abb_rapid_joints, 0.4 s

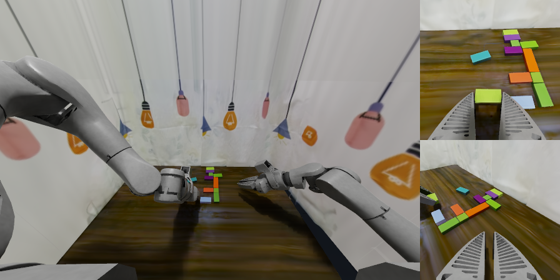R joints -79 -49 3 -128 29 -54 35, 363 -149 69, 51 57 -64, 75 -66 0, 15. L joints -46 33 156 -145 -133 -36 55, 311 119 45, 56 -4 -82, -7 -100 1, 54. Base. Camera -122 25 585, 89 0 -45, 0 -100 1
T_ROB_R: MoveAbsJ [-78.5,-49.1,3.1,-128.2,29.4,-54.2,35.3], vmax, fine, tool0;
T_ROB_R: g_MoveTo 14.8;
T_ROB_L: MoveAbsJ [-46.0,33.1,155.7,-144.7,-132.8,-36.2,54.6], vmax, fine, tool0;
T_ROB_L: g_MoveTo 54.3;
Set_base [0.0,0.0,0.0];

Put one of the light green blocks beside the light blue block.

T_ROB_R: g_MoveTo 16.3;
T_ROB_L: MoveAbsJ [-46.7,28.2,156.8,-145.9,-136.2,-41.7,53.5], vmax, fine, tool0;
T_ROB_L: g_MoveTo 44.3;
Set_base [-0.1,0.3,0.0];
